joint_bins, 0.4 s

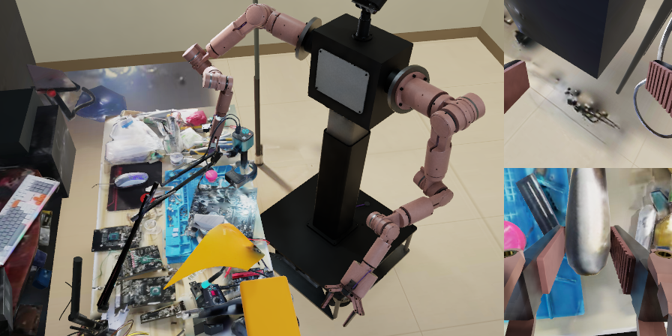R joints -58 60 63 -114 38 118 94, 407 -356 81, 19 -17 -97, -67 -74 0, 35. L joints -82 -99 94 -98 18 42 -25, 583 442 -7, 75 0 -67, 1 -100 1, 81. Torso joints 108. Base. Camera 1387 919 1512, -50 -52 -69, -73 69 0

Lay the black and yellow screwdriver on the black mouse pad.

136 98 145 183 145 86 62 65 128 128 128 128 128 128 128 255 128 128 128 128
